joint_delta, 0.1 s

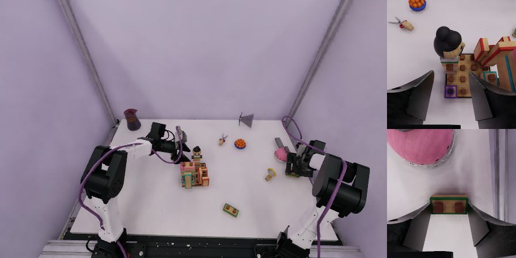R joints -29 104 60 -14 -8 -14, 359 -486 21, 52 -12 -85, -22 -98 1, 63. L joints -17 109 72 -8 61 44, 389 53 119, 6 -94 -33, -100 -6 -1, 60. Camera -126 16 825, 70 2 -71, 2 -100 -1

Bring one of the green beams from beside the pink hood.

R502418483442490484459 L500500500500500500501
